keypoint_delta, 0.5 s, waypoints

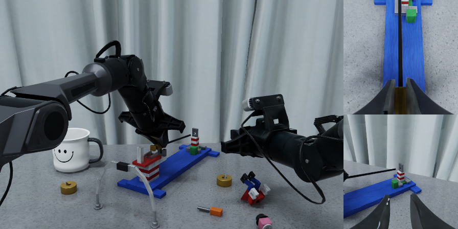R 142 240 724, -38 12 92, 92 -3 39, 20. L -24 282 798, 30 81 50, 85 0 -52, 12. Camera 369, 0 27 96, 100 0 0

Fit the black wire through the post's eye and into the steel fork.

R500500500504499502496500498 L503496497492498507513498495
